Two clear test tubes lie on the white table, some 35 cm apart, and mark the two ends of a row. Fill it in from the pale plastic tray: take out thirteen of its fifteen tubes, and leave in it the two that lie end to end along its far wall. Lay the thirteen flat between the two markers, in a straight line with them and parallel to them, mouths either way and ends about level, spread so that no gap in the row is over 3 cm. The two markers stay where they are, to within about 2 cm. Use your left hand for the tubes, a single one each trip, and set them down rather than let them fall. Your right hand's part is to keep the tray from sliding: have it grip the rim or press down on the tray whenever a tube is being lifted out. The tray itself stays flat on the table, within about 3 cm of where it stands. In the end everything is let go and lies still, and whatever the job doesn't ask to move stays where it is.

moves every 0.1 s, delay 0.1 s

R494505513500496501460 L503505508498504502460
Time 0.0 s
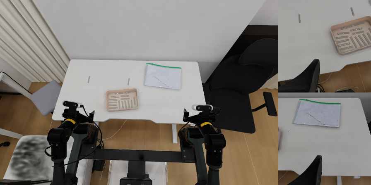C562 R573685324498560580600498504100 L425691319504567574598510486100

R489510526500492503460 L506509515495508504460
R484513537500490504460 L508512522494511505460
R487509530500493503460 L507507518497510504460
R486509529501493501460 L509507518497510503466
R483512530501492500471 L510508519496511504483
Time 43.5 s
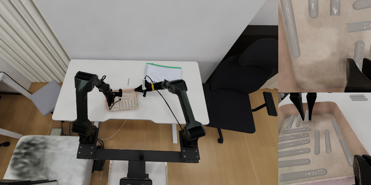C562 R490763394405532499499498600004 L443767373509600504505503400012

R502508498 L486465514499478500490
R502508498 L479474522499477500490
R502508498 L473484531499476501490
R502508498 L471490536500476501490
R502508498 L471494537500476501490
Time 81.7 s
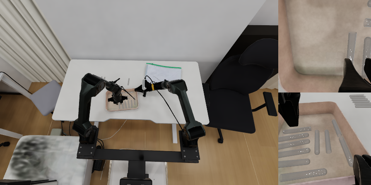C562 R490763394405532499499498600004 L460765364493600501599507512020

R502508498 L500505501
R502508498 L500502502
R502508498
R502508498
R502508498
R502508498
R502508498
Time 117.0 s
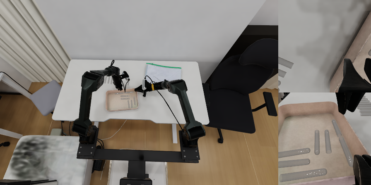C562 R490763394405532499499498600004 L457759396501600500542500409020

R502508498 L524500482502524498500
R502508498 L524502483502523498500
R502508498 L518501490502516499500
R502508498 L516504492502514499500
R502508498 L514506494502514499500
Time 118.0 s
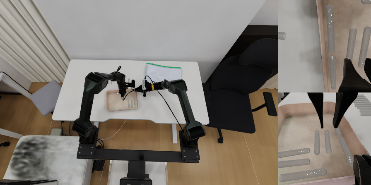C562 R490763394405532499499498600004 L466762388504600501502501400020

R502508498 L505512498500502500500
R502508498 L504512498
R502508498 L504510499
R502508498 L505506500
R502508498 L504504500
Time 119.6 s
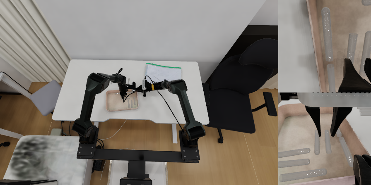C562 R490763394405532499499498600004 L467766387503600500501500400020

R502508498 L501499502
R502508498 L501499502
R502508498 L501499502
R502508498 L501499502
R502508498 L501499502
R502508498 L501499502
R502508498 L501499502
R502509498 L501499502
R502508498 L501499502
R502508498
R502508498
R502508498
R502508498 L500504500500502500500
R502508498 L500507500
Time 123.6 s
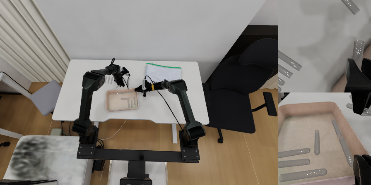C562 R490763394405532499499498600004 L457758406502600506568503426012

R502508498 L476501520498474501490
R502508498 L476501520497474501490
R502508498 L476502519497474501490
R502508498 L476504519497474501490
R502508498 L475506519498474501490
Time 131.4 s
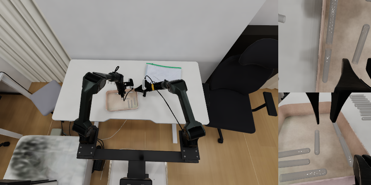C562 R490763394405532499499498600004 L464760385505600501517500401025

R502508498 L513506487501514499500
R502508498 L511504489500511499500
R502508498 L508506492500507499500
R502508498 L505508494500504499500
R502508498 L504510495
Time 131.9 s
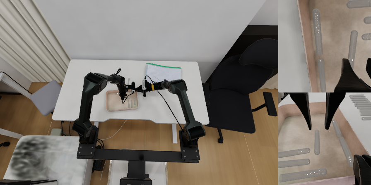C562 R490763394405532499499498600004 L467762383507600502503502400025

R502508498 L504511494499502500500
R502508498 L504511494
R502508498 L504511494499502500500
R502508498 L503507495
R502508498 L503504496
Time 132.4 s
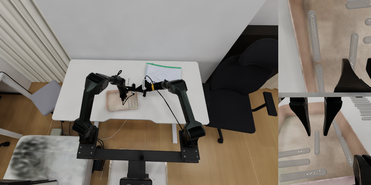C562 R490763394405532499499498600004 L467765382507600502501502400025

R502508498 L502503496
R502508498 L502502496
R502508498 L502502496
R502508498 L502502496
R502508498 L502502496
R502508498 L502502496
R502508498 L502502496
R502508498 L502502496
R502508498 L502502496
R502508498 L502502497
R502508498 L501501498
R502508498
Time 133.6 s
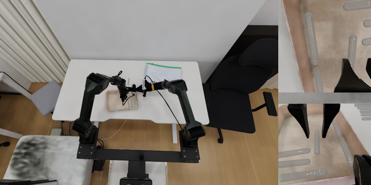C562 R490763394405532499499498600004 L468766381507600501500501400025

R502508498
R502508498
R502508498 L501504500
R502508498 L501507500
R502508498 L501511500
R502508498 L501512501501500499500
R502508498 L501511502
R502508498 L501510502
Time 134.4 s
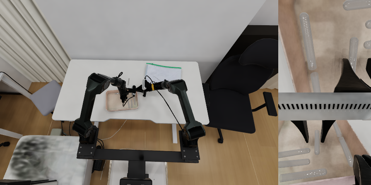C562 R490763394405532499499498600004 L468770381507600501500501400025

R502508498 L500507501
R502508498 L499503501
R502508498 L499501502500499500482
R502508498 L500500502501499500482
R502508498 L500500502500499500493
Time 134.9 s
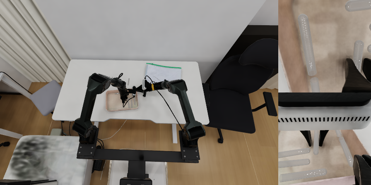C562 R490763394405532499499498600004 L468772381507600501500501400012

R502508498
R502508498
R502508498
R502508498 L499488502
R502508498 L499477502
R502508498 L497469507501491500490
R502508498 L494467509500483500490
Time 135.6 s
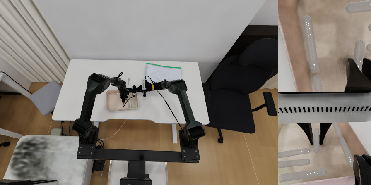C562 R490763394405532499499498600004 L469767382508600503503503400012

R502508498 L489473514499478500490
R502508498 L485478519499476501490
R502508498 L483483526500475501490
R502508498 L483486529500475501490
R502508498 L483489529500476501490
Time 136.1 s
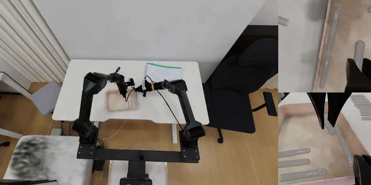C562 R490763394405532499499498600004 L466760388507600505535502406012

R502508498 L482494528500476501490
R502508498 L481498527499476501490
R502508498 L480499527499476501490
R502508498 L481498527499476501490
R502508498 L481498527499475501490
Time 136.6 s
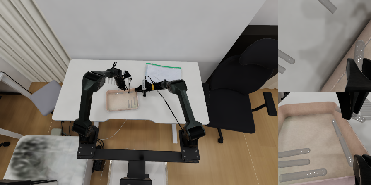C562 R490763394405532499499498600004 L461759399505600507564503423012

R502508498 L481498528499475501490
R502508498 L480498527499475501490
R502508498 L480498527499476501490
R502508498 L480499527499476502490
R502508498 L480501527499475502490
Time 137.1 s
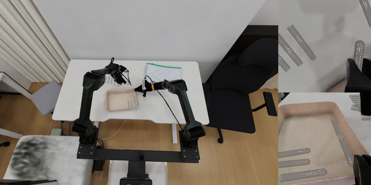C562 R490763394405532499499498600004 L457759410502600508586503449012

R502508498 L480503527499475502490
R502508498 L480507525499475501490
R502508498 L481511523499476501490
R502508498 L485507515499483501490
R502508498 L487509510499485502490
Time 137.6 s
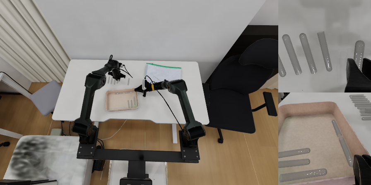C562 R490763394405532499499498600004 L453764420499600507598503479012

R502508498 L489511509500486502490
R502508498 L490512509500486501490
R502508498 L491507506500491501490
R502508498 L492505504500495501490
R502508498 L493504503
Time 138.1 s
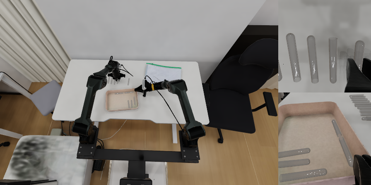C562 R490763394405532499499498600004 L453769421497600507600503492012

R502508498 L493505503
R502508498 L493505504
R502508498 L493504504
R502508498 L495501503
R502508498 L497500501
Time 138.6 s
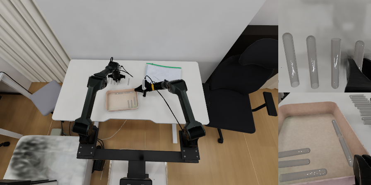C562 R490763394405532499499498600004 L452772421497600505600504493012

R502508498 L496499501
R502508498 L495499501
R502508498 L494499501
R502508498 L494499501
R502508498 L494499501
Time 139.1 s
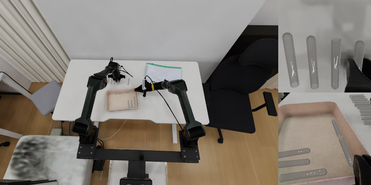C562 R490763394405532499499498600004 L452773421497600506600503493012

R502508498 L494499501
R502508498 L495499501
R502508498 L496499501
R502508498 L498499501
R502508498
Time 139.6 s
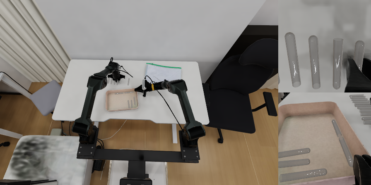C562 R490763394405532499499498600004 L452773421496600506600505494012

R502508498
R502508498 L499499500500500500514
R502508498 L499499500500500500508
R502508498
R502508498 L500498501
R502508498 L500498501
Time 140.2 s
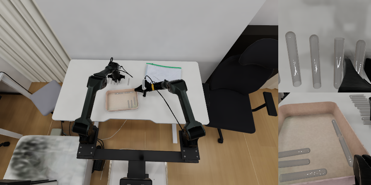C562 R490763394405532499499498600004 L451773421496600506600505494020

R502508498 L500498501
R502508498 L500498501
R502508498 L501486501
R502508498 L502473500
R502508498 L510464484500497500500
R502508498 L517461468499495500500
R502508498 L523474459499495501500
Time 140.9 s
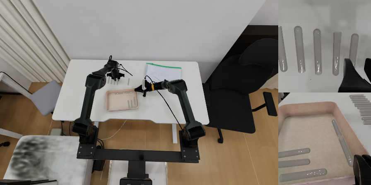C562 R490763394405532499499498600004 L452763416495600505600505497020

R502508498 L528487461501497500500
R502508498 L528495463501497500500
R502508498 L520498475
R502508498 L519498476501498500500
R502508498 L521498472502497499500
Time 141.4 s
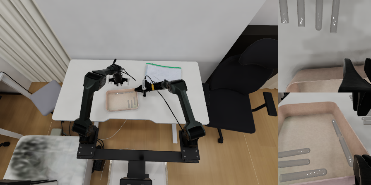C562 R490763394405532499499498600004 L460759402493600504600507502020

R502508498 L525499466502497499500
R502508498 L521499475
R502508498 L520499475501498500500
R502508498 L521499472501497500500
R502508498 L524499465501497500500
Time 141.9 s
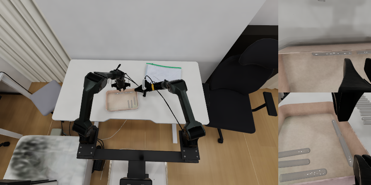C562 R490763394405532499499498600004 L466759389493600505600507507020

R502508498 L520499474
R502508498 L520500474501498499500
R502508498 L521500471501497499500
R502508498 L523501466501497500500
R502508498 L518501475
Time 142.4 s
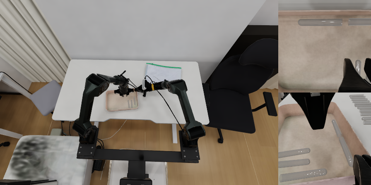C562 R490763394405532499499498600004 L473759376492600505599508511020

R502508498 L515504479501498500500
R502508498 L513507482
R502508498 L513508482500498499500
R502508498 L512508483
R502508498 L510507487
